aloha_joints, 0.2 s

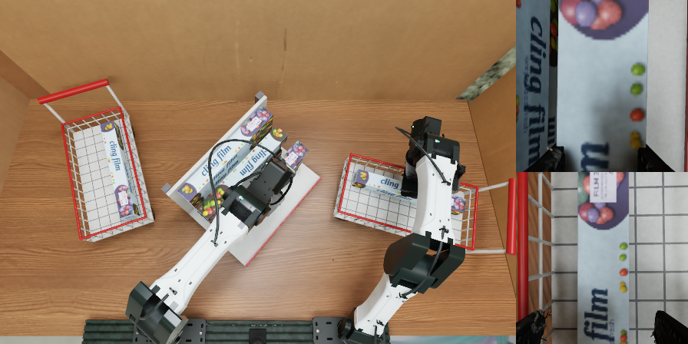R joints -17 127 119 -81 25 89, 390 -450 147, -10 -40 -91, -96 29 -2, 62. L joints -38 109 100 -55 -9 8, 375 -18 188, 44 -14 -89, -65 -73 -21, 37. Camera 151 2 988, 32 0 -95, -1 -100 0
[-0.666, 1.896, 1.739, -0.965, -0.162, 0.134, 0.38, -0.298, 2.215, 2.070, -1.410, 0.431, 1.555, 0.64]

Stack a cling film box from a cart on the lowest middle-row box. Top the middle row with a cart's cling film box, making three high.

[-0.669, 1.901, 1.738, -0.959, -0.167, 0.122, 0.00, -0.302, 2.230, 2.091, -1.427, 0.430, 1.556, 0.64]
